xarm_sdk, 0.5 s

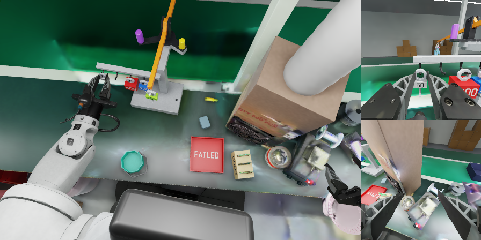R 259 -411 254, 77 29 -57, 37 -93 2, 82. L 421 342 163, 100 0 -7, 0 -100 0, 27. Camera 107 6 907, 27 5 -96, 20 -98 0
right.set_servo_cartesian([259.3, -411.1, 253.6, 178.0, -55.0, 23.3])
right.set_gripper_position(850)
left.set_servo_cartesian([421.3, 341.9, 162.7, -179.2, -85.8, -0.6])
left.set_gripper_position(278)

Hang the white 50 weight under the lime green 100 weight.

left.set_servo_cartesian([383.2, 328.1, 172.8, -177.9, -86.0, -2.2])
left.set_gripper_position(0)
